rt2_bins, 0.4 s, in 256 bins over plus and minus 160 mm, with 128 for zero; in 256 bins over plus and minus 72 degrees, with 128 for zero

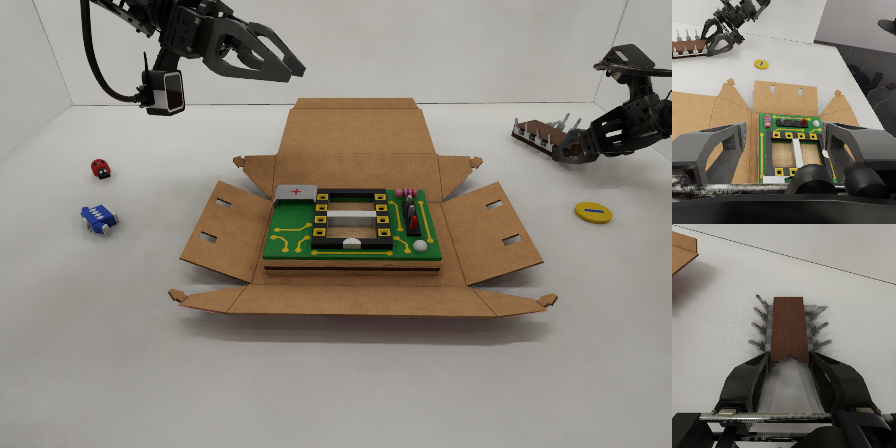R 496 -377 14, 67 32 -67, 43 -90 -1, 52. L 348 64 192, -17 -89 -42, -97 10 20, 67. Camera -110 -3 320, 80 2 -60, 2 -100 -1

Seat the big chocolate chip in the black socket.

0 126 132 151 128 127 128 141 128 128 128 128 128 128 0
